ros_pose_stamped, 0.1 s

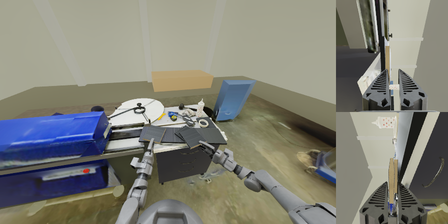R 534 -217 58, 70 71 -1, -1 0 -100, 33. L 539 149 65, 100 -8 0, 0 0 100, 36. Base. Camera 55 23 682, 82 2 -57, 3 -100 1
right_pose: {position: {x: 0.5338, y: -0.2166, z: 0.0583}, orientation: {x: -0.656, y: 0.270, z: -0.266, w: 0.652}}
right_gripper: {position: 0.0330}
left_pose: {position: {x: 0.5387, y: 0.1494, z: 0.0649}, orientation: {x: 0.522, y: 0.478, z: 0.480, w: 0.519}}
left_gripper: {position: 0.0361}
base: {forward: 0.0000, left: 0.0000, turn_left: 0.000}

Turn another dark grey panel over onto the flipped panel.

right_pose: {position: {x: 0.5446, y: -0.2078, z: 0.0597}, orientation: {x: -0.656, y: 0.269, z: -0.269, w: 0.652}}
right_gripper: {position: 0.0305}
left_pose: {position: {x: 0.5402, y: 0.1495, z: 0.0690}, orientation: {x: 0.520, y: 0.478, z: 0.480, w: 0.520}}
left_gripper: {position: 0.0367}
base: {forward: -0.0002, left: -0.0002, turn_left: 0.000}
